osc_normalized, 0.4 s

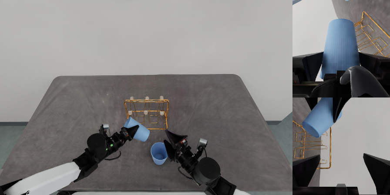R 226 -89 229, 80 60 0, 2 -2 100, 87. L 288 51 179, 71 -68 -20, 18 44 -88, 74. Camera -49 -24 788, 65 2 -76, 1 -100 -2

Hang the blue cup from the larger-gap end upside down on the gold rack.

[0.003, 0.042, -0.038, 0.000, 0.000, 0.000, -1.00, 0.011, -0.124, 0.093, -0.402, 0.168, 0.084, 0.27]
